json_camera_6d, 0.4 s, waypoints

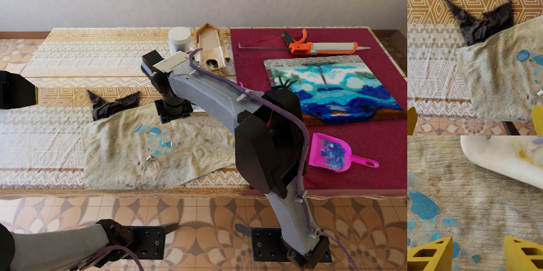R -104 -62 563, -18 30 94, 92 -28 26, 38. L -394 -77 322, -4 -2 100, 100 -1 4, 93. Camera 552, -1 -45 -89
{"right": {"position": [-0.104, -0.062, 0.563], "rotation": [-0.338, -0.913, 0.230, 0.924, -0.275, 0.265], "gripper": 0.038}, "left": {"position": [-0.394, -0.077, 0.322], "rotation": [-0.011, -1.000, -0.016, 0.999, -0.012, 0.041], "gripper": 0.093}}

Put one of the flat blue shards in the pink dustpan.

{"right": {"position": [-0.125, -0.008, 0.537], "rotation": [0.358, -0.862, 0.358, 0.930, 0.361, -0.061], "gripper": 0.034}, "left": {"position": [-0.387, -0.077, 0.320], "rotation": [-0.004, -1.000, -0.017, 1.000, -0.004, -0.001], "gripper": 0.093}}
